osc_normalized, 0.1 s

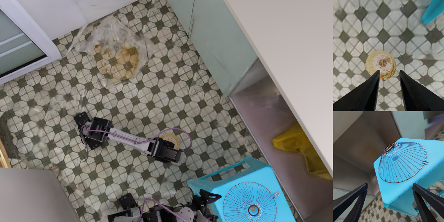R 337 -358 528, 87 -34 -36, -49 -69 -53, 89. L 303 -69 113, 27 -12 -96, -72 -68 -11, 40. Camera 232 -166 2000, 8 15 -99, 86 -50 0

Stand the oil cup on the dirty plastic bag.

[0.000, 0.000, 0.000, 0.000, 0.000, 0.000, -1.00, -0.057, -0.033, -0.014, 0.114, -0.013, -0.020, 0.11]
